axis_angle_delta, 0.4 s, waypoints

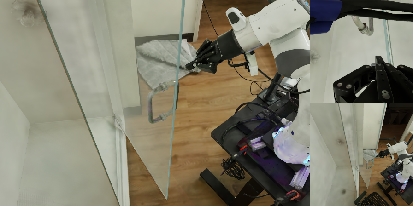R 335 -334 603, 59 -47 -66, 63 77 1, 0. Camera 786 70 1255, -35 -45 -82, -79 61 0

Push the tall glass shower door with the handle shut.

position: 1.7 -5.3 0.5; rotation: -0.51 -0.11 -0.85 2.0; gripper: 0.0
